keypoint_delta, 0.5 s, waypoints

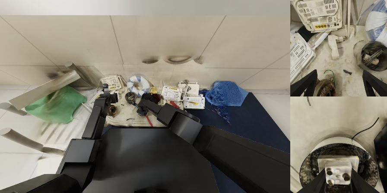R -22 715 255, 0 100 0, 50 0 87, 33. L -261 548 328, -6 71 70, 100 1 7, 69. Base. Camera 749, 0 86 51, 100 0 0

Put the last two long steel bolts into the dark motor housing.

R500503500495501486511500512 L498501498504500501496501499 B500500500
